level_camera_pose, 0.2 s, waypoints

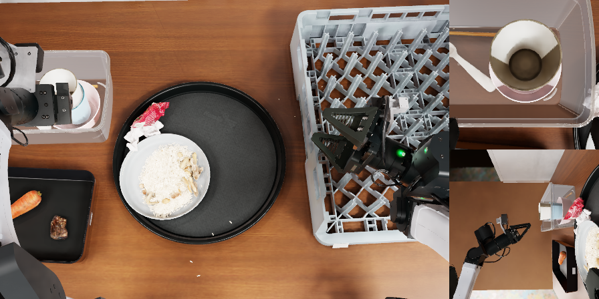R 170 683 306, -88 1 47, 0 100 -2, 93. L -322 699 360, -1 87 50, 100 -1 4, 93. Camera 888, 0 93 36, 100 0 0
R543671326412501547500600498093 L420675340499587550600499504093

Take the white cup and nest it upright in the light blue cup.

L420670335499585553600500503094
